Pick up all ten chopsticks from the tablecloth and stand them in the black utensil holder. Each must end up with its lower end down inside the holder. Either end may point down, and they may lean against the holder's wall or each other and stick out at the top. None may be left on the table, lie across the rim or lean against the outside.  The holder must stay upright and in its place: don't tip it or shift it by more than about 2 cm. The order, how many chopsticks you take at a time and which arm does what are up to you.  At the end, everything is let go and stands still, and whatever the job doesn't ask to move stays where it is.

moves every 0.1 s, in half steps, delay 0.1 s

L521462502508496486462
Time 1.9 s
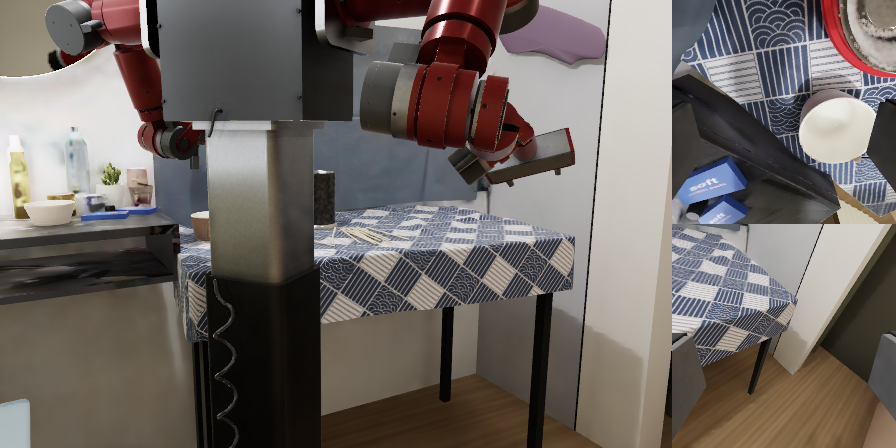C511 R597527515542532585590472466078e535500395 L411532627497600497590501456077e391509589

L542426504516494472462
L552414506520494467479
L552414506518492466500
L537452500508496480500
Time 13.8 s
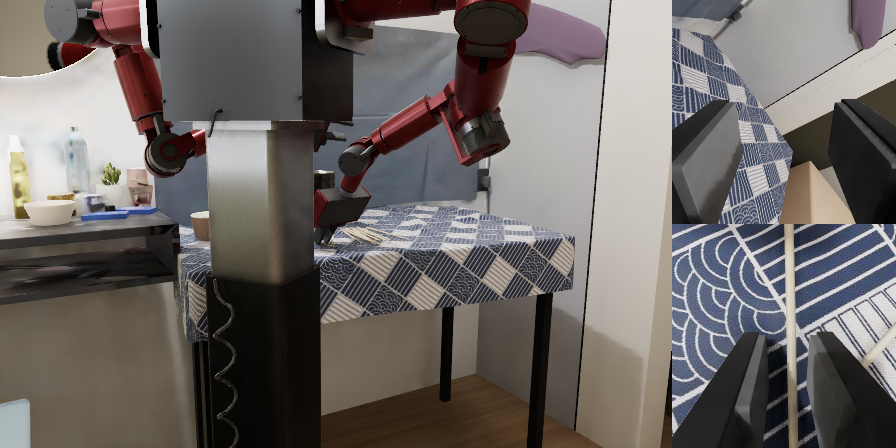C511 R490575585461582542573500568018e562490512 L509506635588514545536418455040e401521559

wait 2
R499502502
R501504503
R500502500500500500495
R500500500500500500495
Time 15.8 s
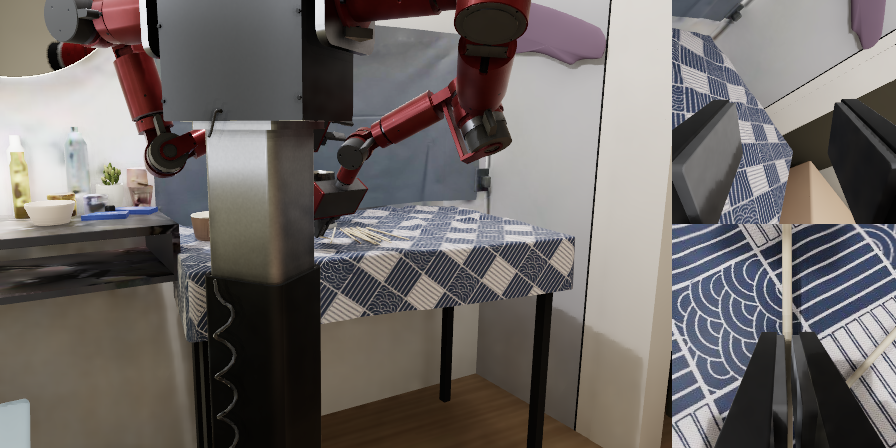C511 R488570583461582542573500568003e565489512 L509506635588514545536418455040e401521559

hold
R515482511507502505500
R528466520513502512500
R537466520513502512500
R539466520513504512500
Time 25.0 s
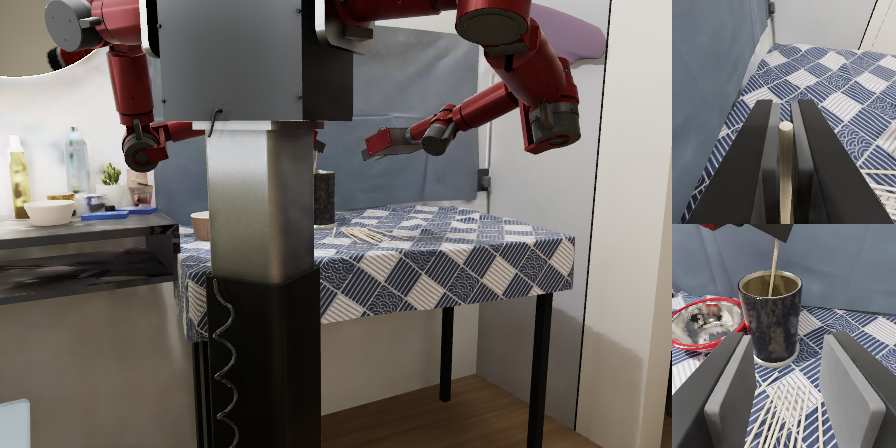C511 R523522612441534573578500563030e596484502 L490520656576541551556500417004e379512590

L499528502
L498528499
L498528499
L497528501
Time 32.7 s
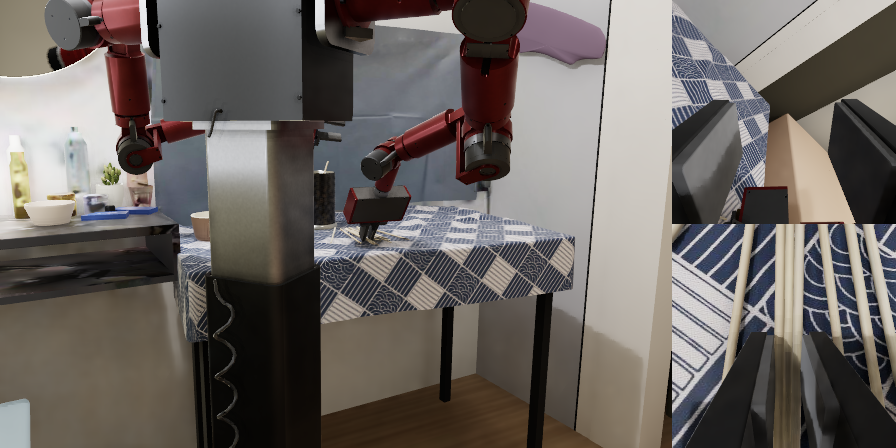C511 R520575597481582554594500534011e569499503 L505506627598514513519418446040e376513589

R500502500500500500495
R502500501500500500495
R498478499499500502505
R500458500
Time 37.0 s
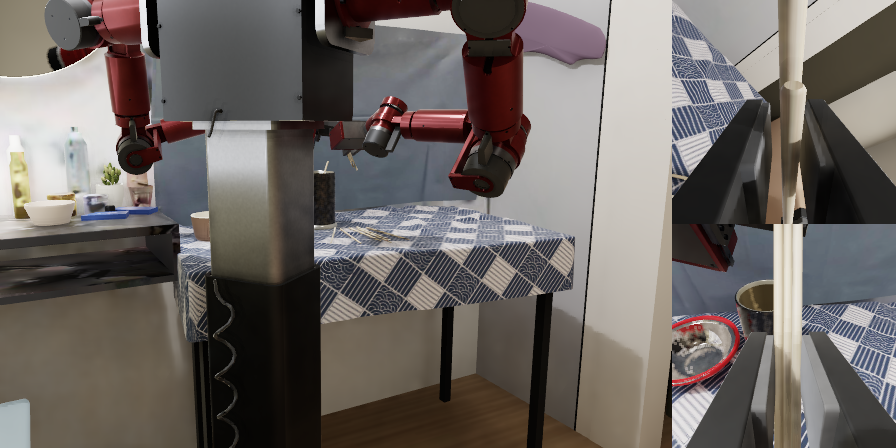C511 R508519606469535588594500533011e574507493 L505506627598514513519418446010e376513589

L500500500500500500495
L500502500500500500495
hold
hold
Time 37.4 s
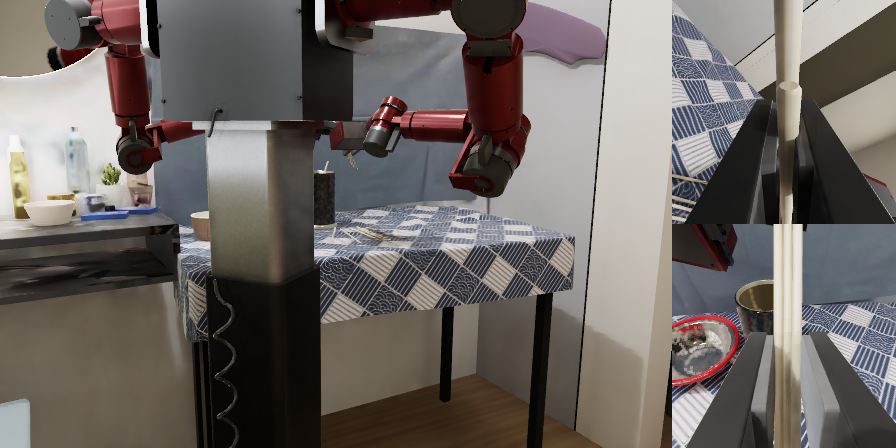C511 R508519606469535588594500533011e574507493 L505506627598514513518418446004e376513589

hold
R500500500502500501540 L500500500502500501505
R500500500502500501540
R501500498500500500540
R500498500500500500530
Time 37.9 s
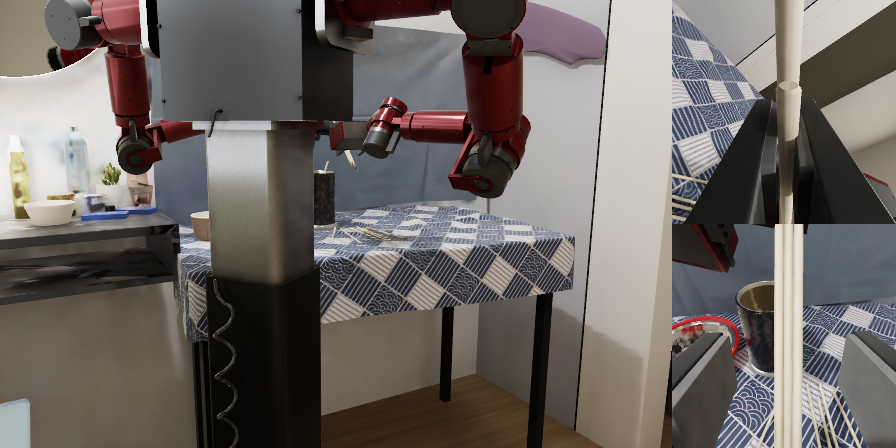C511 R508519606469534589594500533056e574507493 L505506627598514513519418446004e376513589

R500500500500500500514
hold
hold
hold
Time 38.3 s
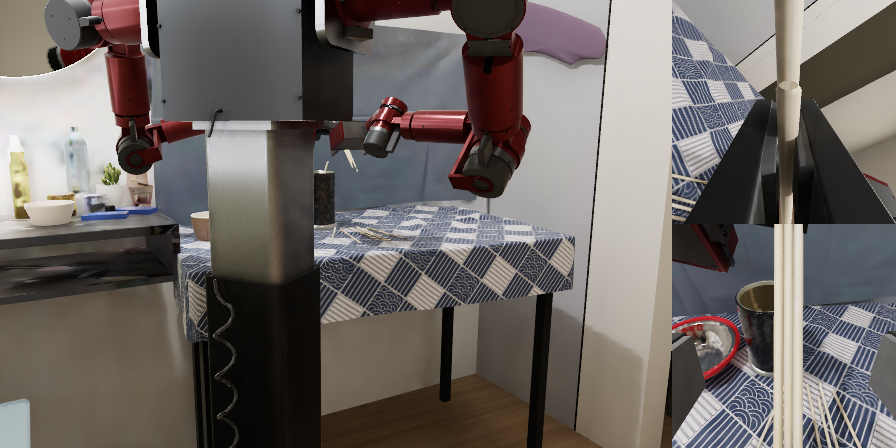C511 R508519606469534589594500533078e574507493 L505506627598514513519418446004e376512590

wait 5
L493490512512502507500
L487478527526502515500
L486472535532500517500
L486472535532502517500
L484472534532502517500
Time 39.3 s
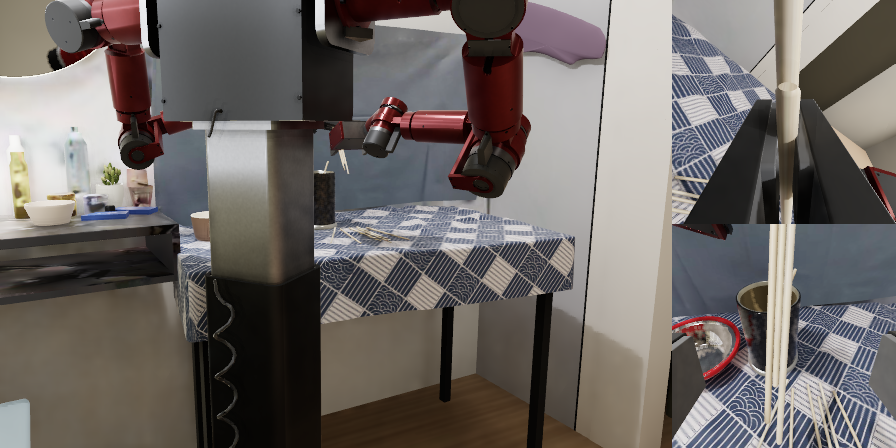C511 R508519606469534589594500533078e574507493 L502501633596524515527435429004e375506597

L484472534532500517500
L486472535532502517500
L486472535532502517500
L484472534532500517500
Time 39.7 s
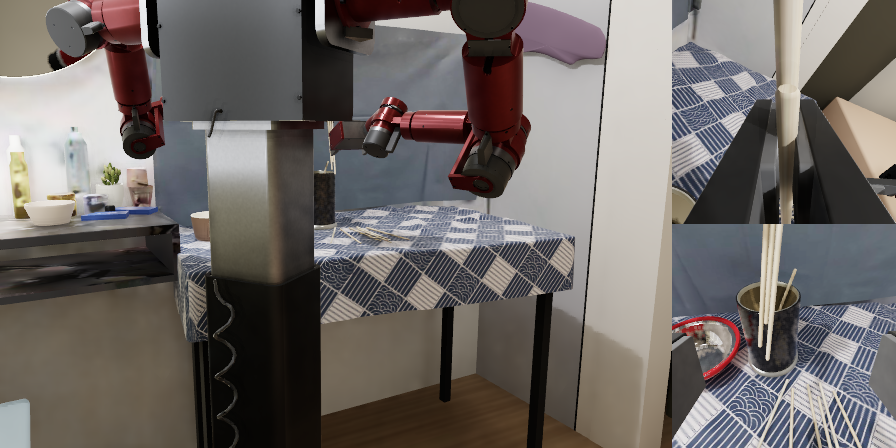C511 R508519606469534589594500533078e574507493 L499496640592532521534458416004e373497604

L484472533532502517500
L484472534532502517500
L483472536532500517500
L486472535530500517500
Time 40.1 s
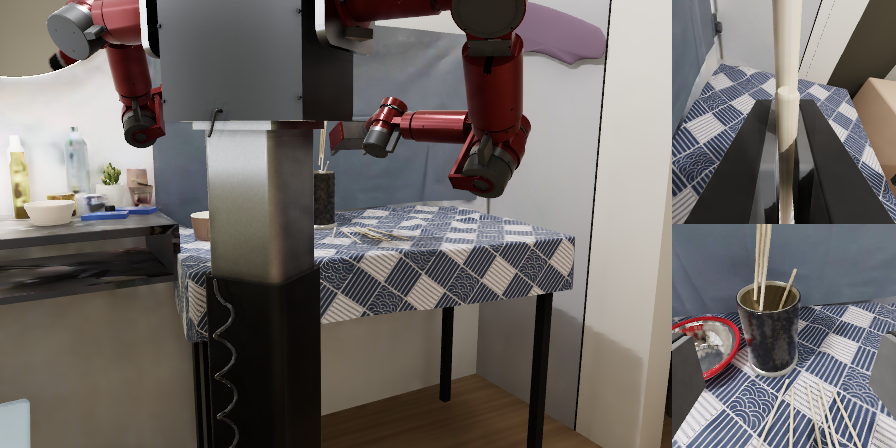C511 R508519606469534589594500533078e574507493 L495490647588539529537485408004e373489610

L486472533530502517500
L490494520518502509500
L496518505
L497530501
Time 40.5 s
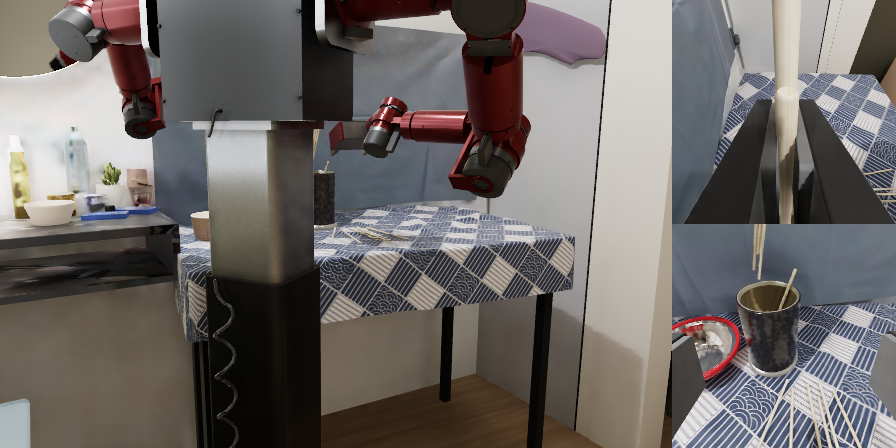C511 R508519606469534589594500533078e574507493 L493489651585540534537500407004e372485612

L497530501
L500528500e504528484
L500528500e505528483
L499530497
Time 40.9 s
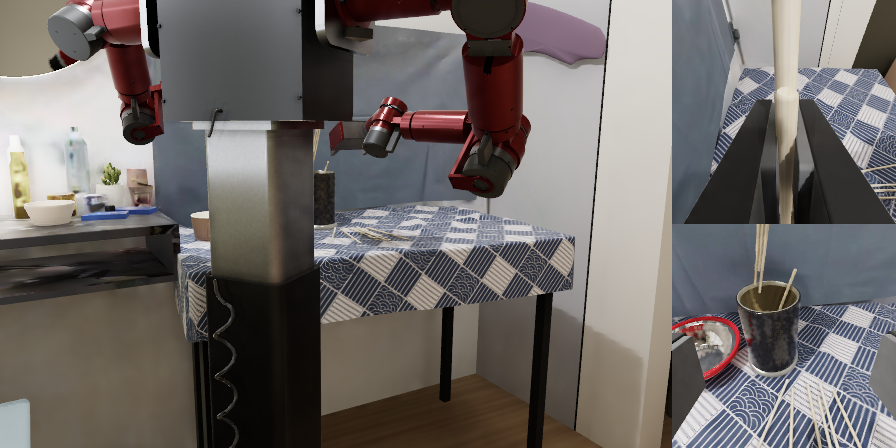C511 R508519606469534589594500533078e574507493 L493495652585541534537500407004e372489610

L498524499
L497522501
L499526502
L500528500
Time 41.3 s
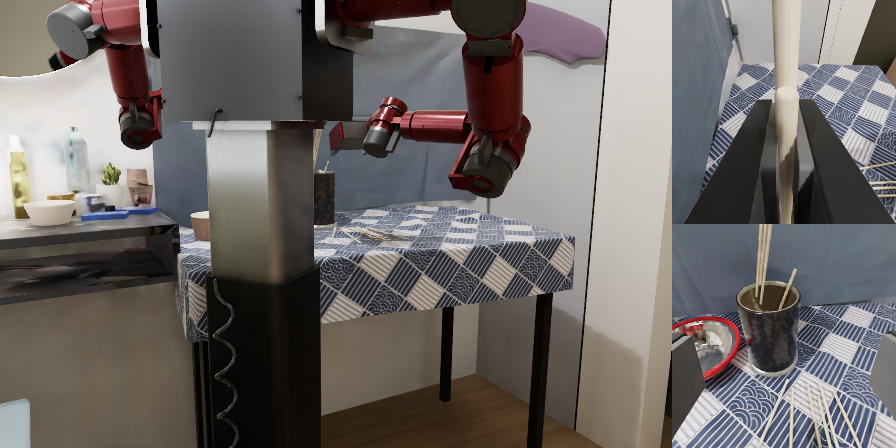C511 R508519606469534589594500533078e574507493 L493501652585541534537500407004e371493608

L498528499
L498530499
L498530499
L498528499
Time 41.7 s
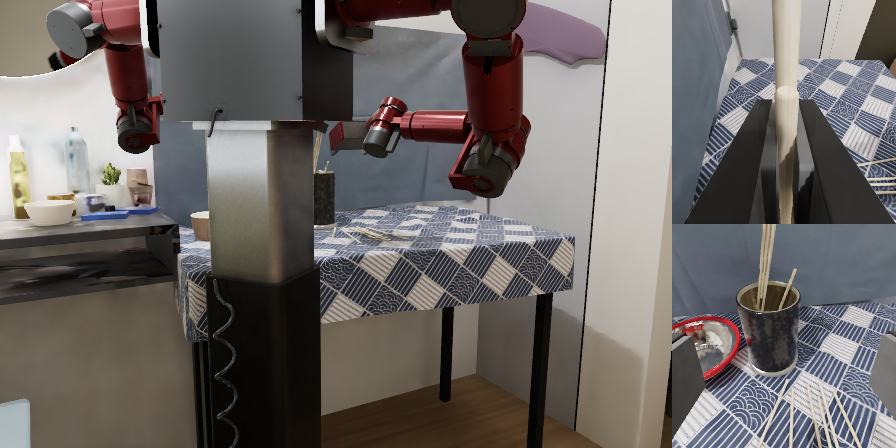C511 R508519606469534589594500533078e574507493 L493507651585541534537500407004e371496606

L497522501
L497522501
L500526500
L500528500
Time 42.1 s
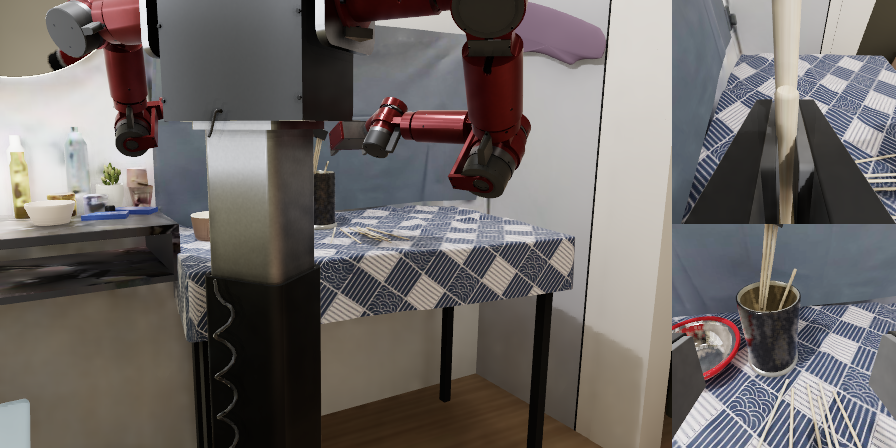C511 R508519606469534589594500533078e574507493 L493512652585541534537500407004e370498604

L498528499
L498528499
L497530501
L497528501
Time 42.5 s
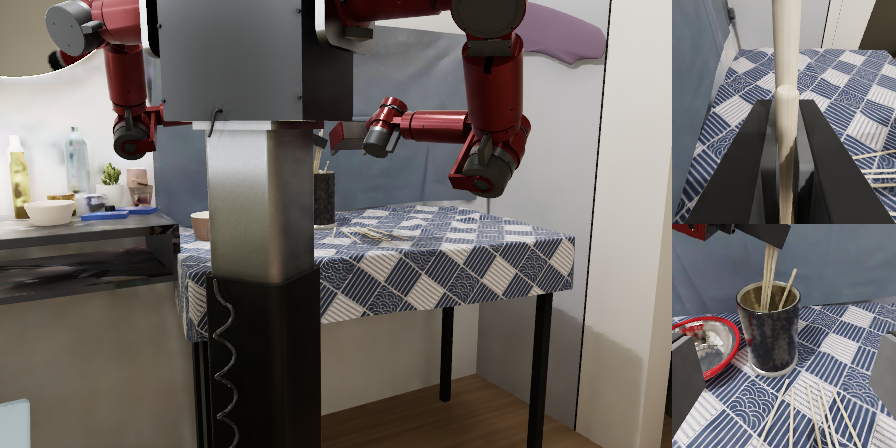C511 R508519606469534589594500533078e574507493 L492518652585541534537500407004e370501602

L498522499
L498522499
L500526500
L500528500
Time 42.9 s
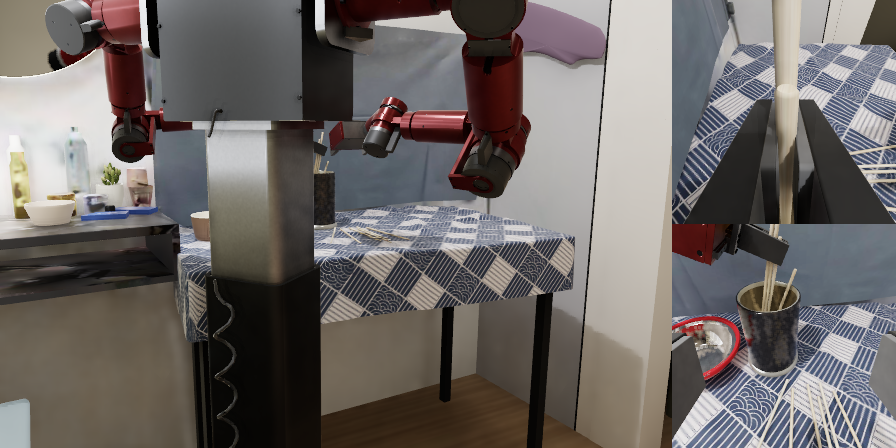C511 R508519606469534589594500533078e574507493 L492523651585541534537500407004e370503600

L498528499
L497528501
L497528501
L498528499
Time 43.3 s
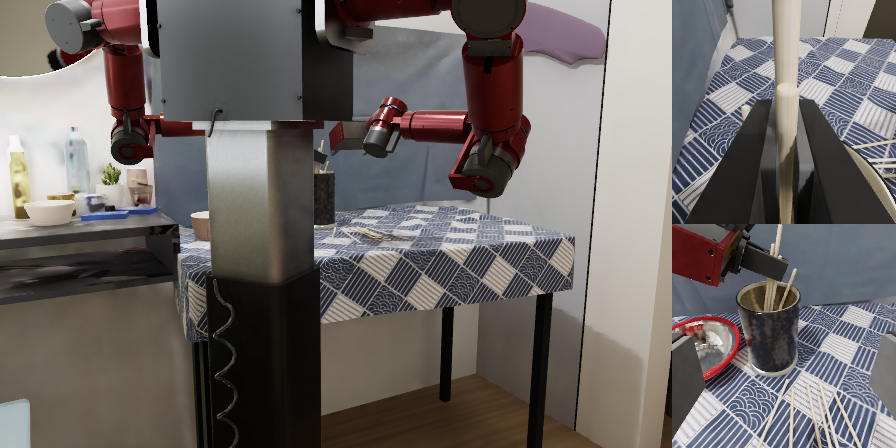C511 R508519606469534589594500533078e574507493 L492529652585541534537500407004e370504598

L498522499
L500510500500500500518
L500502500500500500518
L500500500500500500506
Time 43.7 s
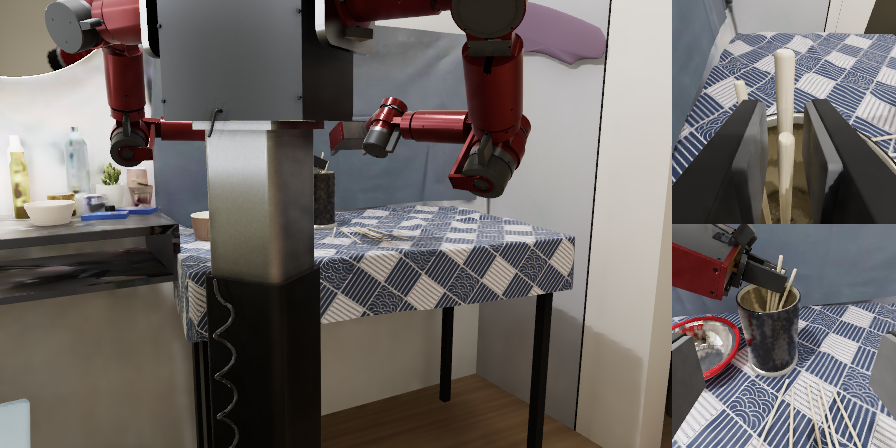C511 R508519606469534589594500533078e574507493 L492532651585541534537500407019e371506597

hold
hold
hold
L507484488486498492518
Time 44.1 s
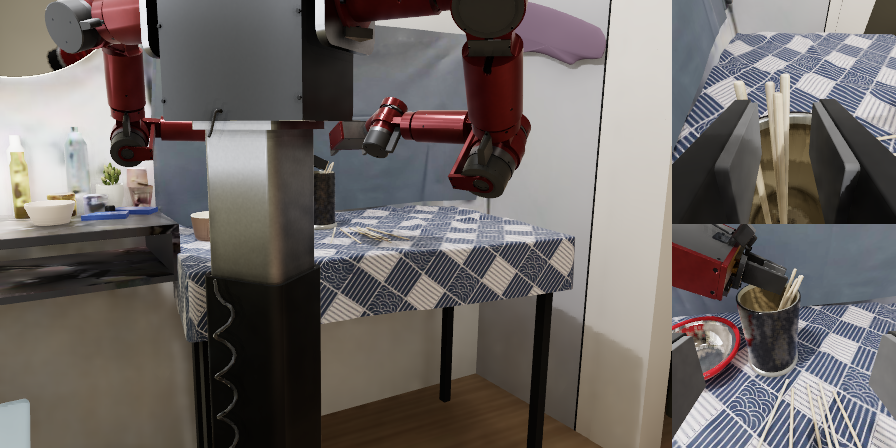C511 R508519606469534589594500533078e574507493 L492532651585541534537499407022e370505597

L513468473474498485518
L517462470471500482500
L517464470470498483500
L515466469470498483500
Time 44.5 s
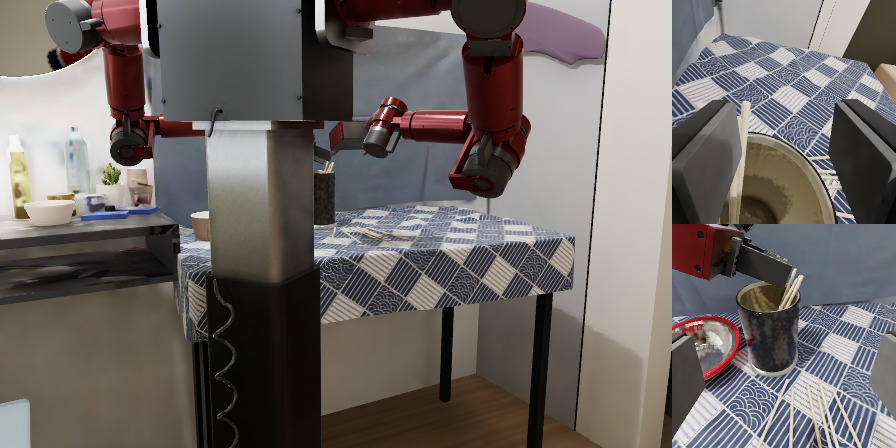C511 R508519606469534589594500533078e574507493 L495525646589537527537477410041e370505598

L518464466469500481500
L518466466470498483500
L518466466470498483500
L519468465469500481500
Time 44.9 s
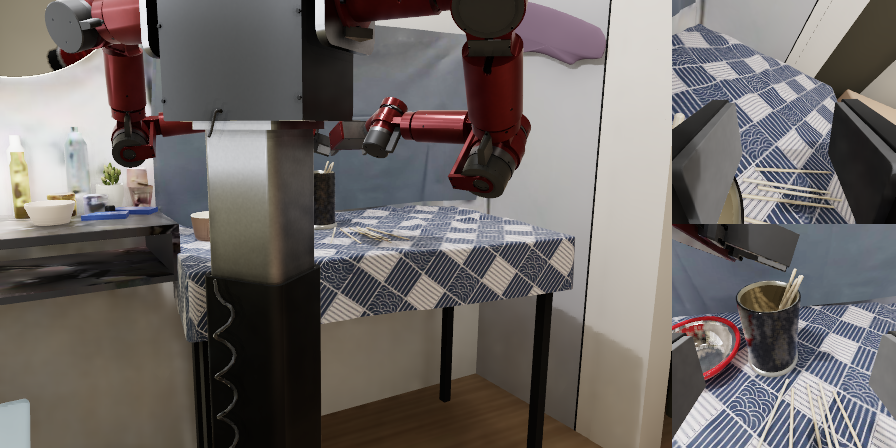C511 R508519606469534589594500533078e574507493 L499517637594529519532449420041e372507596

L517468464471498482500
L517470464470498483500
L520470463468500483500
L520468463469500481500
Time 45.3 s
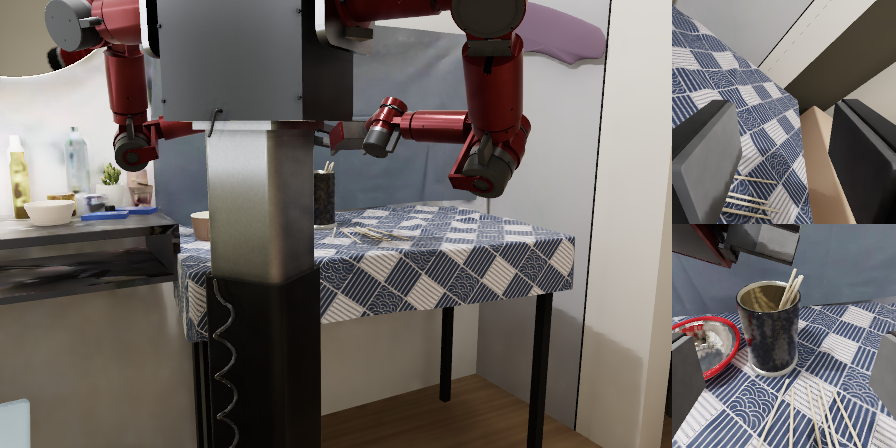C511 R508519606469534589594500533078e574507493 L503510630597520514524428435041e374511591

L520470463469498481500
L511484479482498491500
L502496494
hold
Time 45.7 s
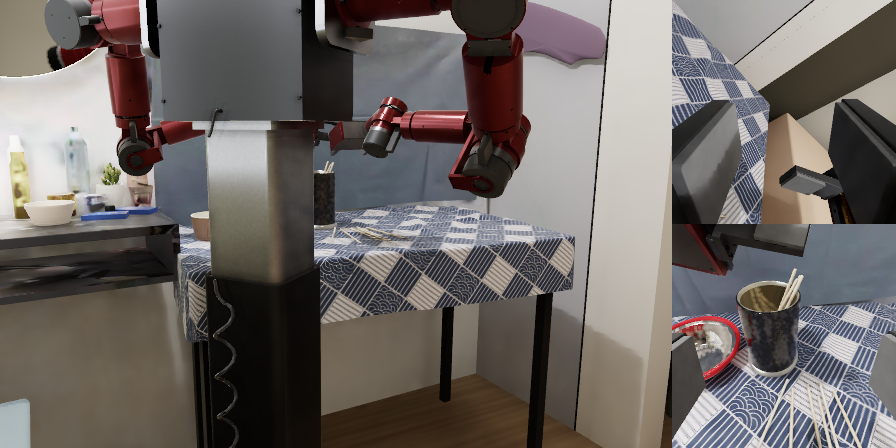C511 R508519606469534589594500533078e574507493 L505506625598514513519418446041e377514587

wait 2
R494528498494502500500e493502501
R480596492478508500500e473502508
R470660479464516498500e451502514
R474684468462522493500e437502515
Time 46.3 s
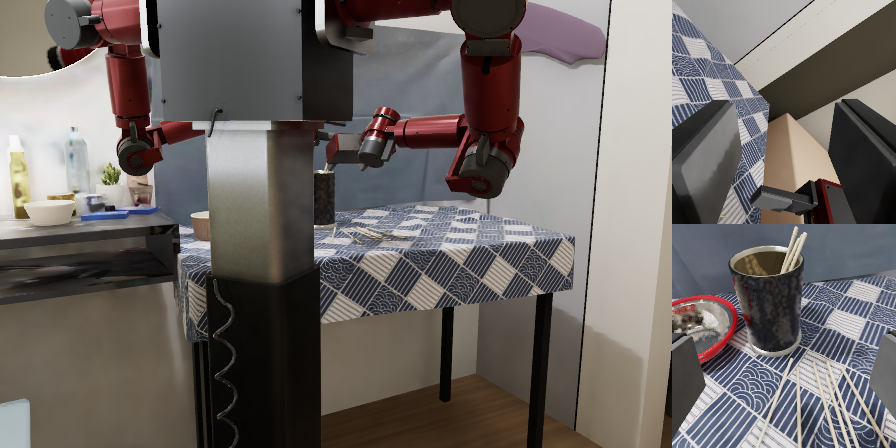C511 R506534604474545585596503528078e570508494 L505506625598514513519418446041e377514587

R487668462468524489500e434500514
R500626468477522488500e444498510
R503570482489514491500e463498506
R499522493497504497500e486500503
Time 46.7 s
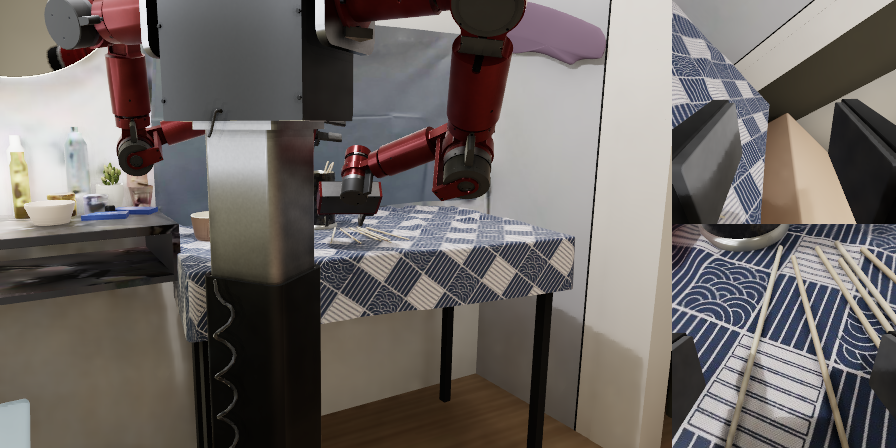C511 R505567597493564576600500509078e559508496 L505506625598514513519418446041e377514587

hold
hold
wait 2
R500508504
R501516509
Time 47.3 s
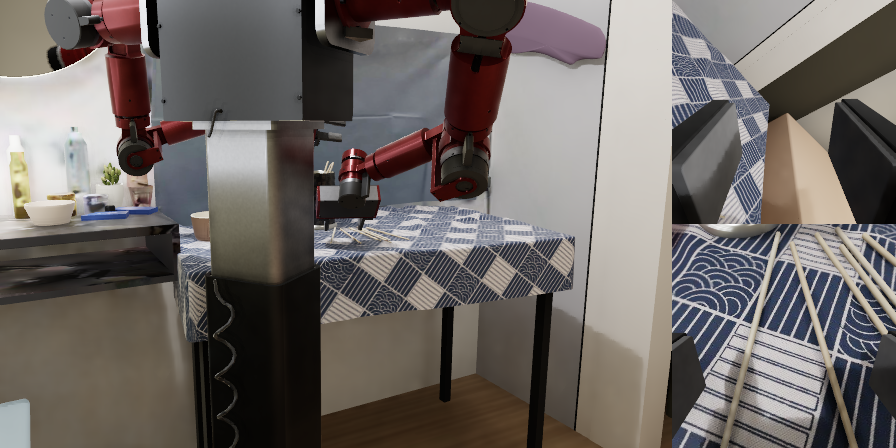C511 R505568597493564576600500509078e557507496 L505506625598514513519418446041e377514587

R498518510
R498516510
R499512508
R498508504
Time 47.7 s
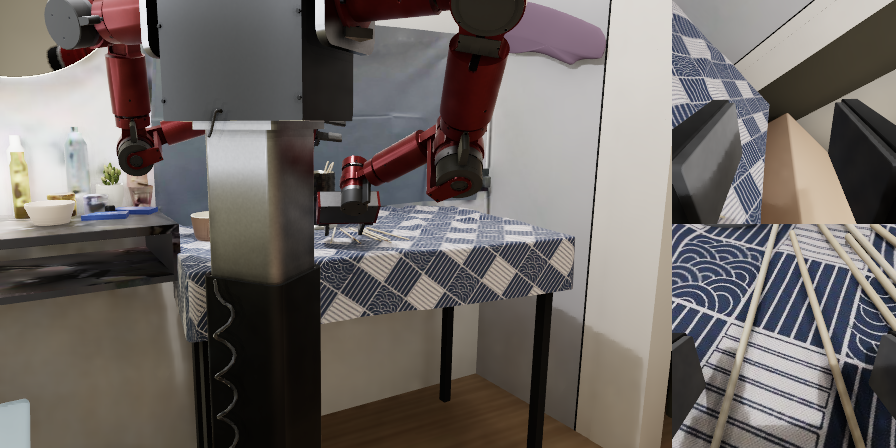C511 R505572599493564576600500509078e554507497 L505506625598514513519418446041e377514587

R497508501
R498510499
R500508500
R500506500
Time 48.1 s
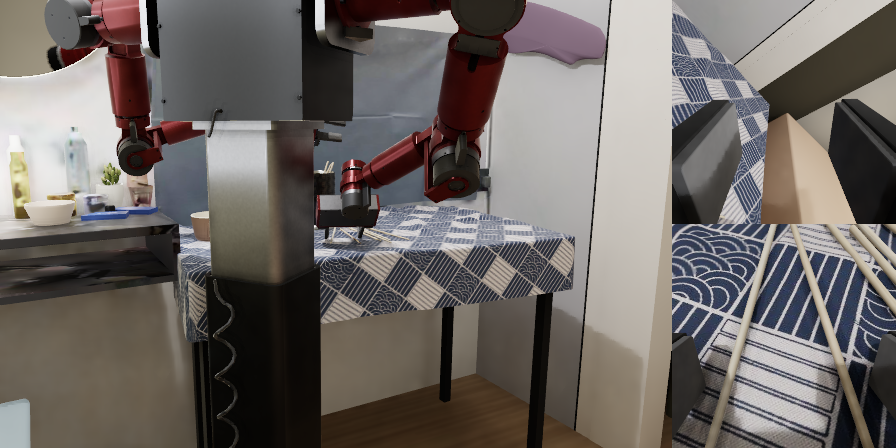C511 R505573599493564576600500509078e553507497 L505506625598514513519418446041e377514587

R500504500
R498502499500500500495
R498500499500500500495
R500500500500500500490
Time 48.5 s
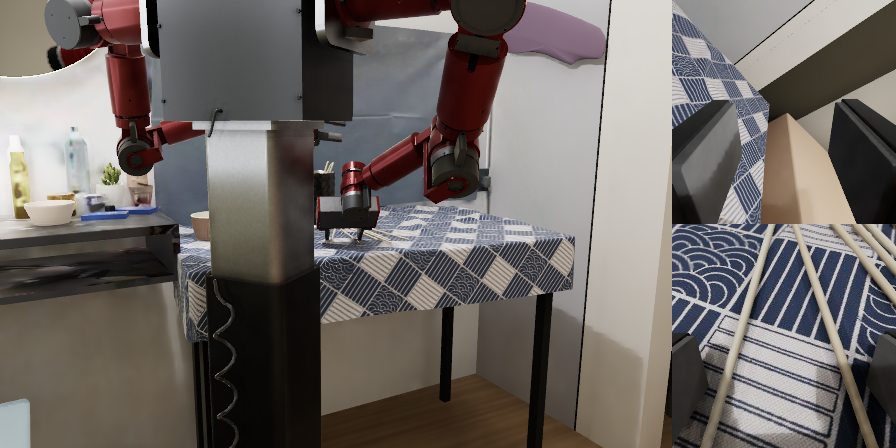C511 R505574599493564576600500509074e552507496 L505506625598514513519418446041e377514587

R500500500500500500490
R500500500500500500490
R500500500500500500490
R500500500500500500490
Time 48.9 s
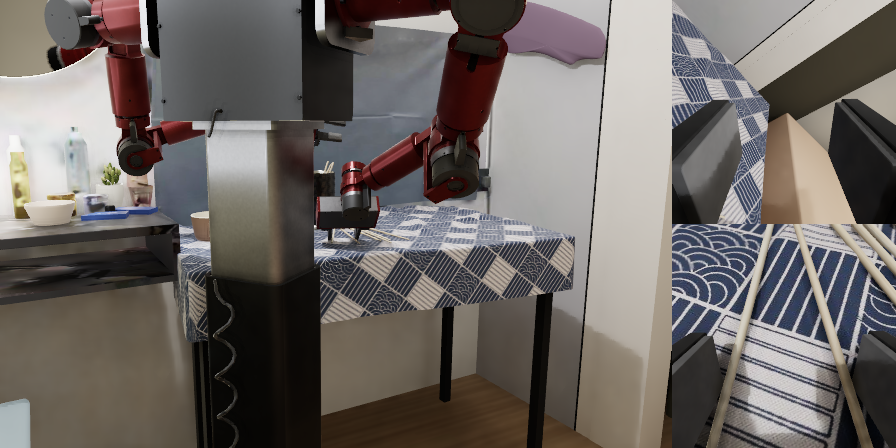C511 R505574599493564576600500509058e552507496 L505506625598514513519418446041e377514587

R500500500500500500490
R500500500500500500490
R500500500500500500490
R500500500500500500490
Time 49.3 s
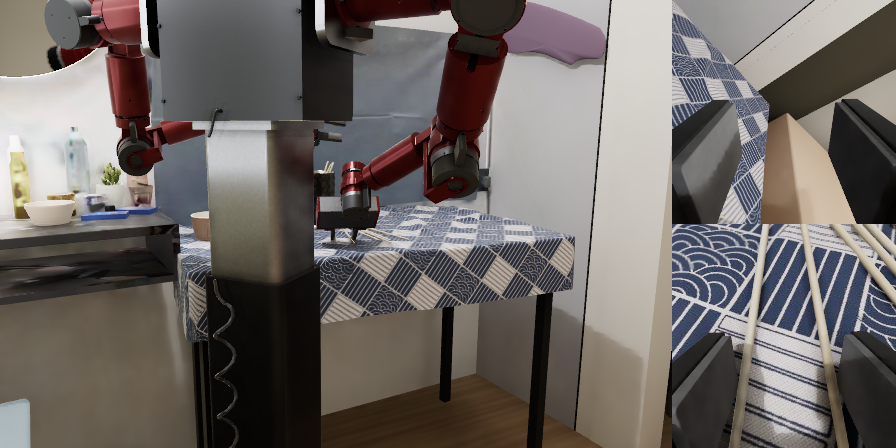C511 R505574599493564576600500509043e552507496 L505506625598514513519418446041e377514587

R500500500500500500490
R500500500500500500490
R500500500500500500490
R500500500500500500490
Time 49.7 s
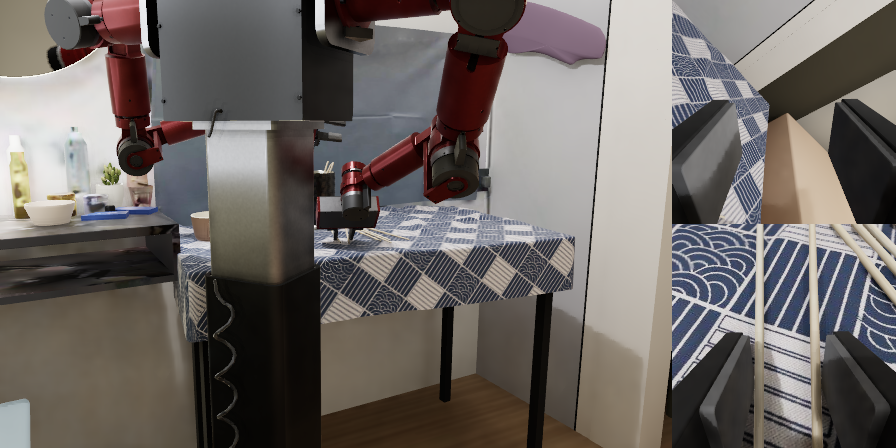C511 R505574599493564576600500509030e552507496 L505506625598514513519418446041e377514587

R500500500500500500490
R500500500500500500490
R500500500500500500490
R500500500500500500492
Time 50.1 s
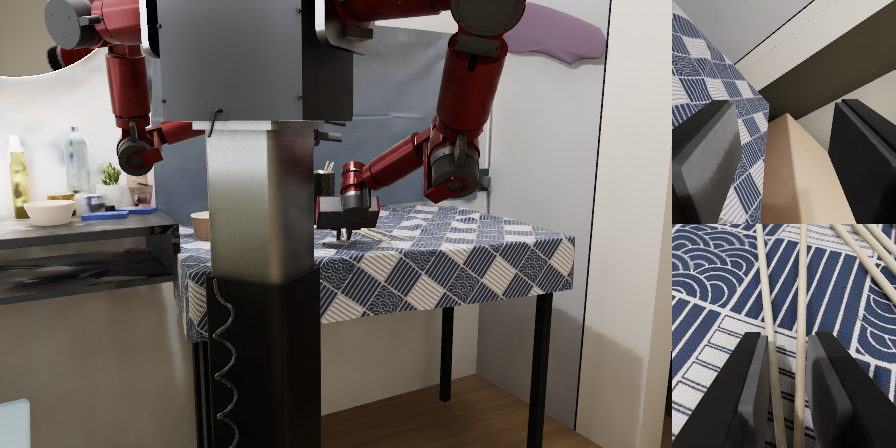C511 R505574599493564576600500509012e552507496 L505506625598514513519418446041e377514587

R500500500500500500494
R500500500500500500495
R500500500500500500495
R500500500500500500495
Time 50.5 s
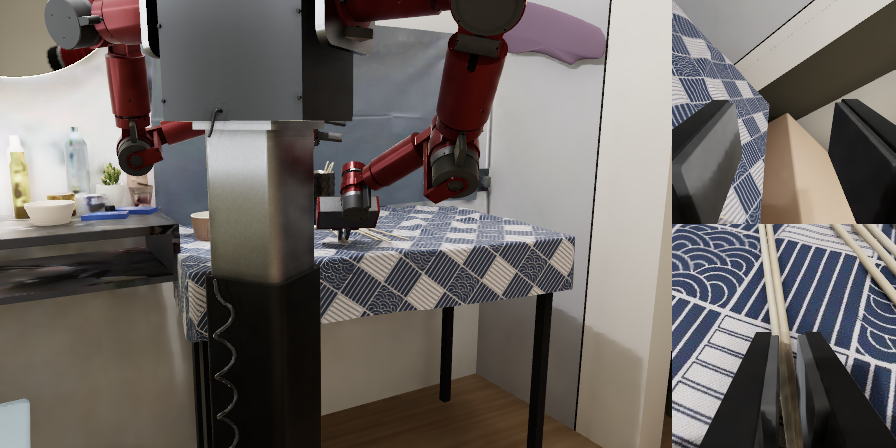C511 R505574599493564576600500509007e553507497 L505506625598514513519418446041e377514587

R500500500500500500495
R500480500500500500505
R500458500
R501472503
R501494503
hold
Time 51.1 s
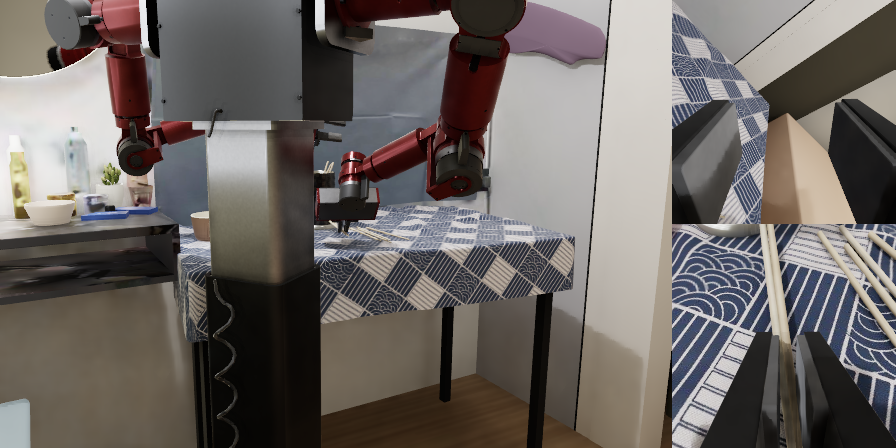C511 R505569599493565576600500509007e556507497 L505506625598514513519418446041e377514587

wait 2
R506478490510498502500
R515456478518494503500
R522458472517494505500
R523458475519494506500
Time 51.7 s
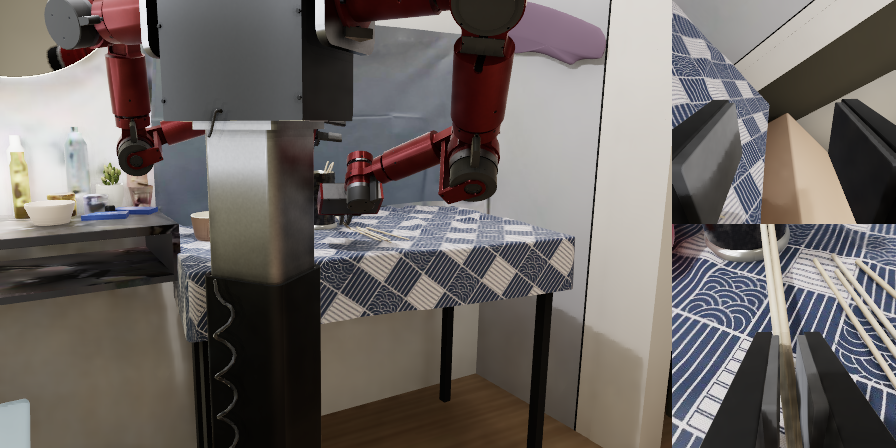C511 R506561596488555583599501513007e564510492 L505506625598514513519418446041e377514587

R522456477520494504500
R521456476520494504500
R519454480519494506500
R520452482517494505500
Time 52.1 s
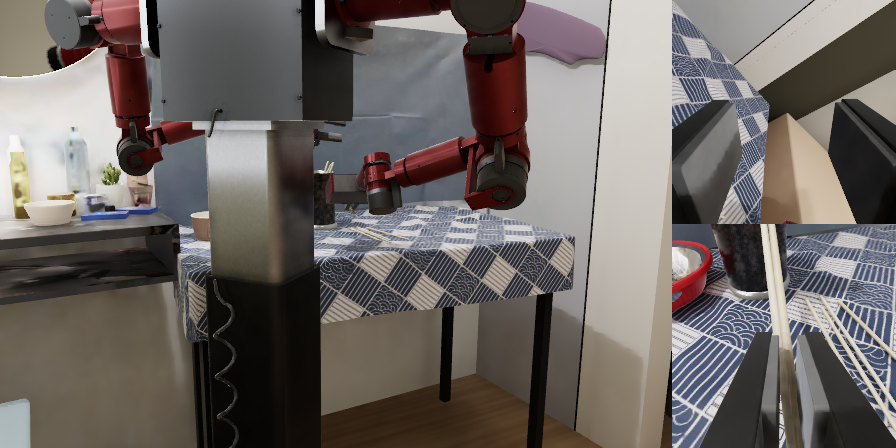C511 R510550591482540590598503519007e574512485 L505506625598514513519418446041e377514587

R517450485518494503500
R515450489520494504500
R513446495522492505500
R512442498522492505500
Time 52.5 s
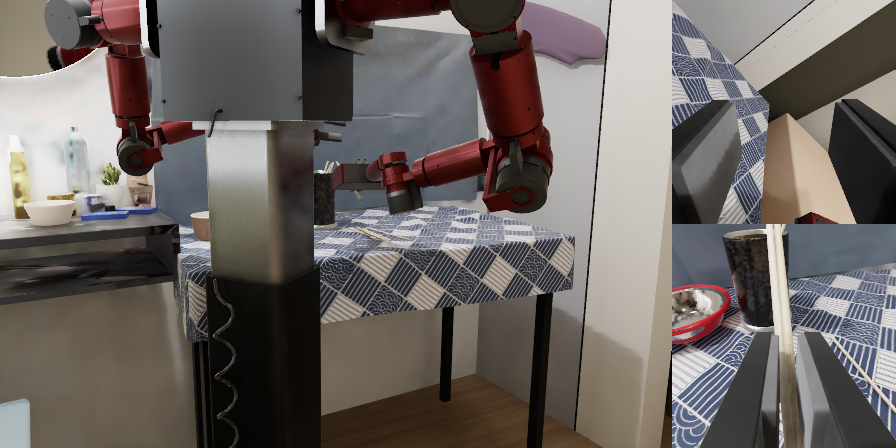C511 R512538589475525594597503525007e581513480 L505506625598514513519418446041e377514587

R505448513520494504500
R498454525520494504500
R493454534514496503500
R490458539508498501500
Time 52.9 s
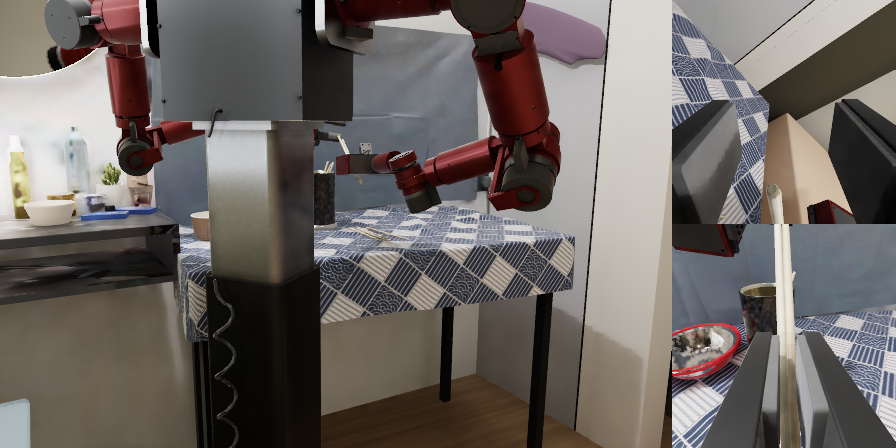C511 R512527593470511595596502529007e582511481 L505506625598514513519418446041e377514587

R485460541
R484466543
R490480524
R498492506
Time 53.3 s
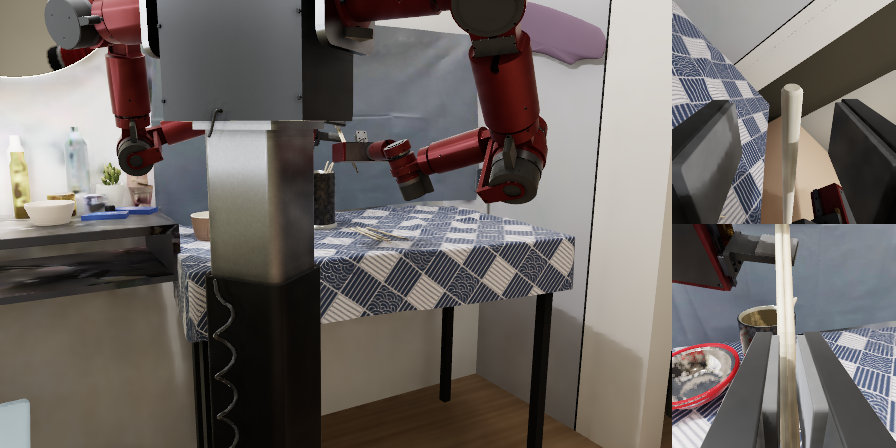C511 R510521601470509595595502530007e580509487 L505506625598514513519418446041e377514587

hold
hold
L500500500500500500495
L500500500500500500495
L500500500500500500490
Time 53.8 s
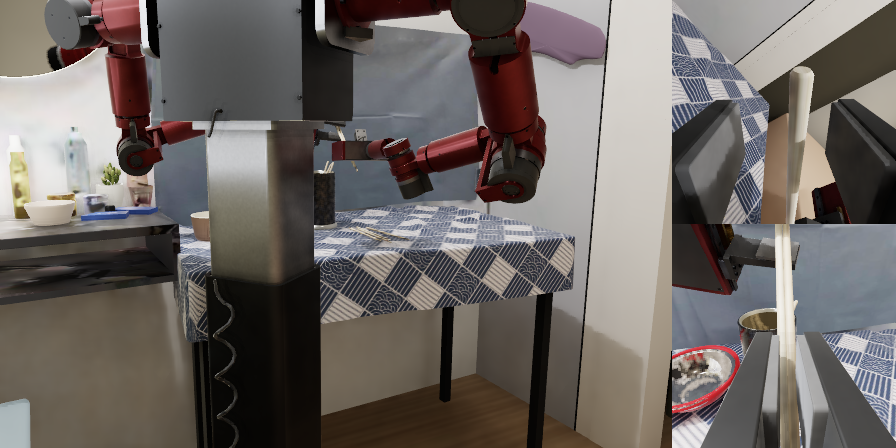C511 R510520601470509595595502530007e580509487 L505506625598514513519418446037e377514587

L500500500500500500490
L500500500500500500490
L500500500500500500490
L500500500500500500490
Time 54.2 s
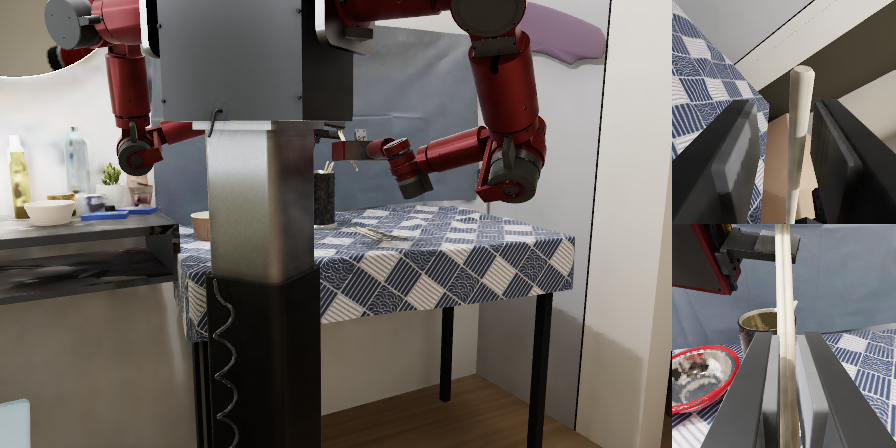C511 R510520601470509595595502530007e580509487 L505506625598514513519418446020e377514587

L500500500500500500490
L500500500500500500492
L500500500500500500493
L500500500500500500495
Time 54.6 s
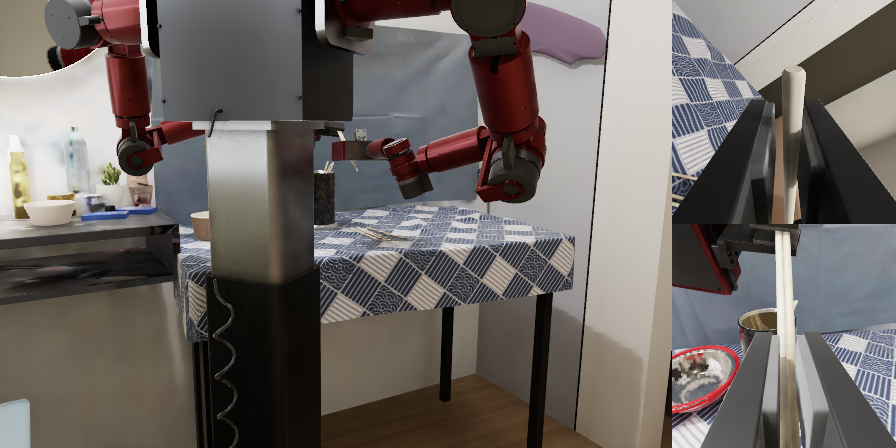C511 R510520601470509595595502530007e580509487 L505506625598514513519418446007e377514587

L500500500500500500495
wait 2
L502500501500500500505
R500500500500500500540
R498500499500500500540
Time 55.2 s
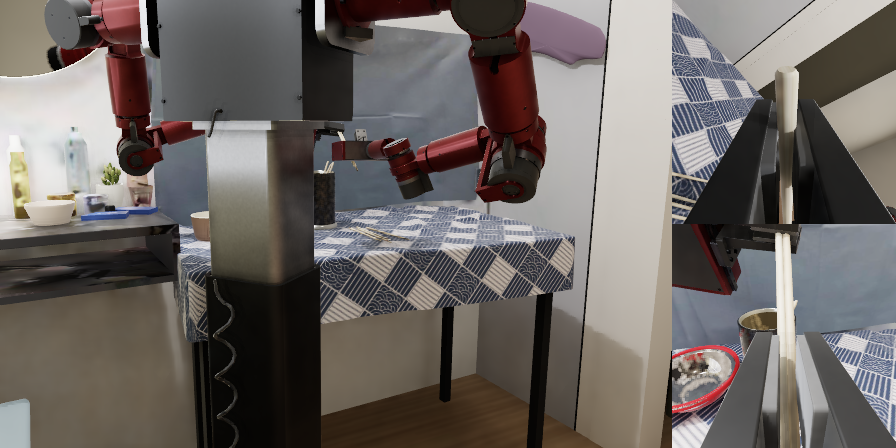C511 R510520601470509595595502530023e580509487 L505506625598514513519418446004e377514587

R498500499500500500540
R500500500500500500534
R500500500500500500518
hold
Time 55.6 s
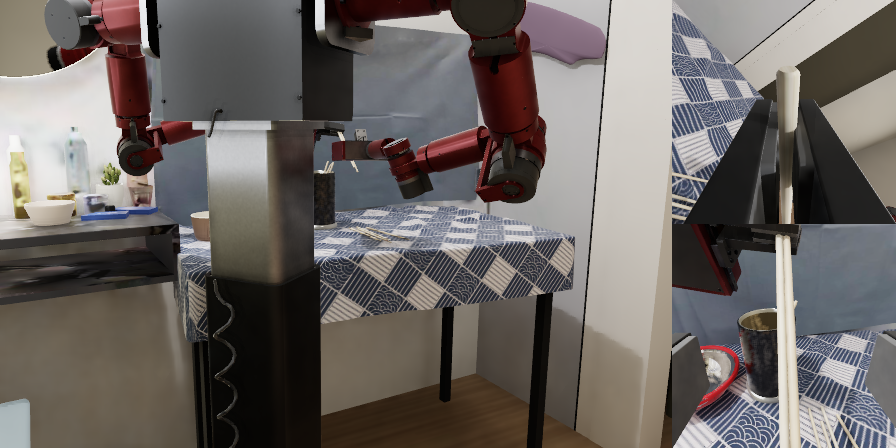C511 R510520601470509595595502530078e580509487 L505506625598514513519418446004e377514588

hold
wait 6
L492490514514502508500
L486480529528502516500
L486474535532500517500
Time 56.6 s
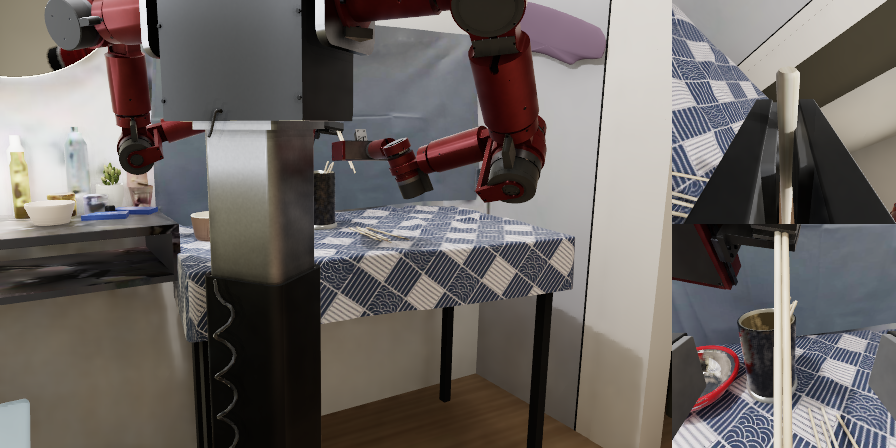C511 R510520601470509595595502530078e580509487 L504504628597519514523425438004e376511591

L486472533532502517500
L484472533532502517500
L484472534532500517500
L486472533532502517500
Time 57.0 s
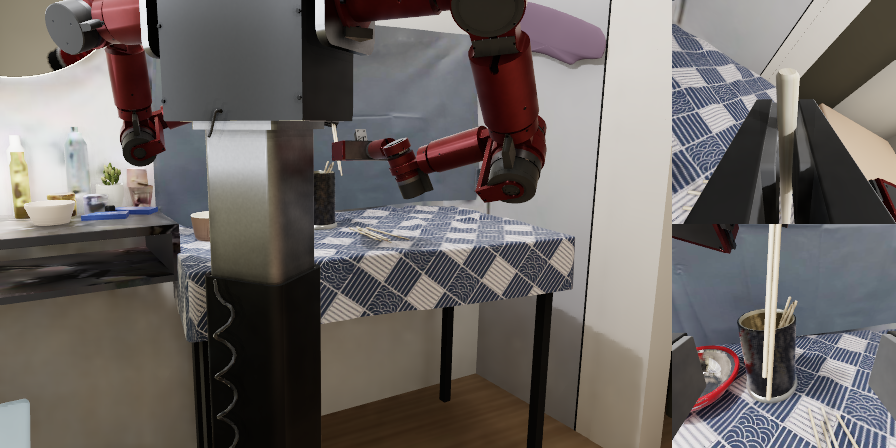C511 R510520601470509595595502530078e580509487 L501499635594528519532446422004e375503599

L486472533532502517500
L486472535532502517500
L486472533532502517500
L484472534532500517500
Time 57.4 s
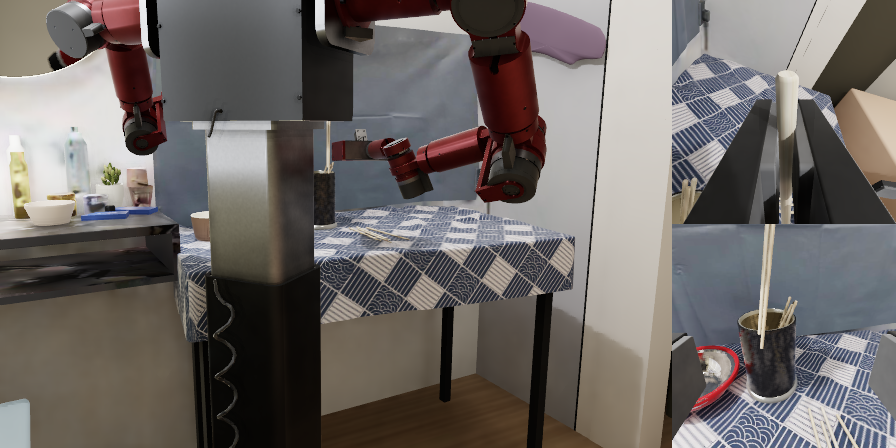C511 R510520601470509595595502530078e580509487 L498493642590536525536471411004e374495607

L484472534532502517500
L486472535532502517500
L486472535532500517500
L491496518518500509500
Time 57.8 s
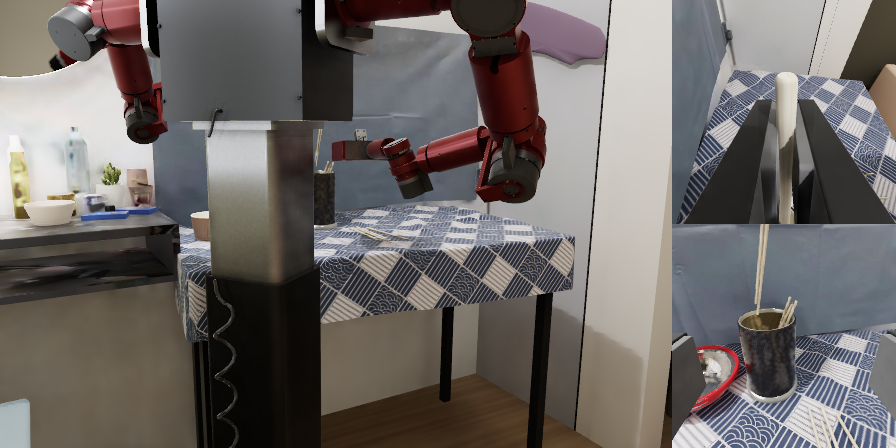C511 R510520601470509595595502530078e580509487 L494488650585541533537498407004e373488611

L497520503
L498530499
L498530499
L498530499
